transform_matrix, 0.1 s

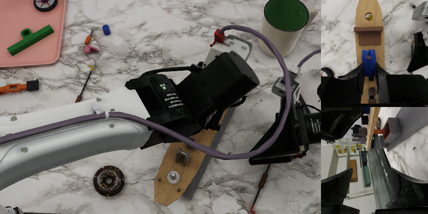R 173 -143 109, -7 98 -21, 14 -20 -97, 87. L 263 -56 132, 61 -31 -73, -44 -90 1, 19. Camera 1 -1 697, 41 6 -91, 4 -100 -5
right matrix: 0.988 0.138 -0.074 0.173 0.100 -0.195 0.976 -0.143 0.120 -0.971 -0.207 0.109; gripper: 0.087
left matrix: 0.657 -0.443 0.610 0.263 -0.321 -0.896 -0.306 -0.056 0.682 0.005 -0.731 0.132; gripper: 0.019

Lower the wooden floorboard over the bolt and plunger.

right matrix: 0.988 0.138 -0.074 0.173 0.100 -0.196 0.976 -0.143 0.120 -0.971 -0.207 0.109
left matrix: 0.645 -0.446 0.620 0.265 -0.307 -0.895 -0.324 -0.061 0.700 0.018 -0.714 0.132; gripper: 0.005
